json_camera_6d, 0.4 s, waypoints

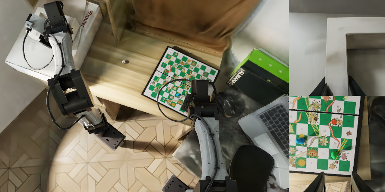R 202 32 1009, 12 -7 99, 93 36 -9, 30. L -402 -241 1028, -65 -7 75, 33 -92 20, 22. Camera 1170, 0 -25 -97
{"right": {"position": [0.202, 0.032, 1.009], "rotation": [0.355, -0.929, -0.108, 0.927, 0.365, -0.089], "gripper": 0.030}, "left": {"position": [-0.402, -0.241, 1.028], "rotation": [-0.682, -0.379, -0.626, 0.330, -0.923, 0.199], "gripper": 0.022}}

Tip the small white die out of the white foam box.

{"right": {"position": [0.201, 0.034, 1.014], "rotation": [0.356, -0.929, -0.099, 0.926, 0.365, -0.100], "gripper": 0.029}, "left": {"position": [-0.406, -0.236, 1.037], "rotation": [-0.668, -0.410, -0.622, 0.328, -0.911, 0.248], "gripper": 0.000}}
